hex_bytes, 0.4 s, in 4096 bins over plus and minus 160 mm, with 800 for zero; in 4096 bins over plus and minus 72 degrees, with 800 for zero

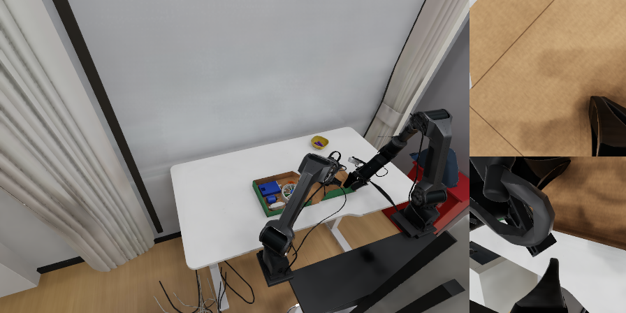R 548 900 736, -57 80 -20, 75 60 26, 71. L 449 946 795, 18 92 34, 88 1 -47, 0. Camera 961, 0 69 73, 100 1 0

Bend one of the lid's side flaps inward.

7BE7C17597F98017EC4B88008008008038007F8FFF
